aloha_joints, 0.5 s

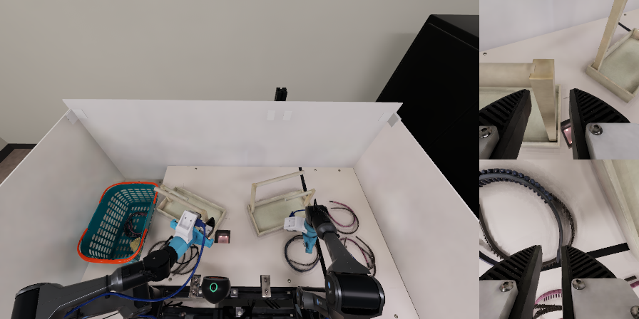R joints -4 80 -44 -9 58 -73, 215 -329 63, 0 -13 -99, 97 -25 3, 19. L joints -66 57 -32 65 36 -82, 242 90 198, 77 -38 -51, -45 -90 0, 38. Camera -61 -38 923, 64 0 -77, 1 -100 1
[-1.147, 1.001, -0.551, 1.134, 0.624, -1.432, 0.41, -0.064, 1.398, -0.762, -0.153, 1.017, -1.273, 0.20]

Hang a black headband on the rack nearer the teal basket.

[-1.147, 1.001, -0.551, 1.134, 0.624, -1.432, 0.40, -0.068, 1.476, -0.795, -0.139, 1.004, -1.285, 0.19]
